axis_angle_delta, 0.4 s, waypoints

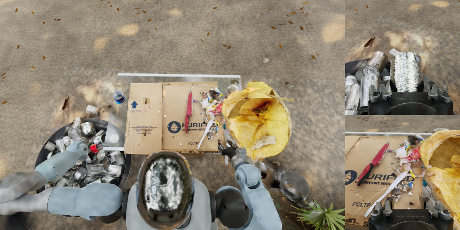R 347 -285 578, 73 16 -66, 16 -98 -6, 53. L 446 561 455, 64 23 -73, 34 -94 0, 72. Camera -26 -28 1692, 43 3 -90, 2 -100 -2

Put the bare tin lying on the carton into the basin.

right position: 5.6 7.3 -2.0; rotation: 0.31 0.84 -0.44 11.0; gripper: 5.2
left position: 1.8 5.0 -8.0; rotation: 0.18 -0.43 0.89 6.7; gripper: 3.1
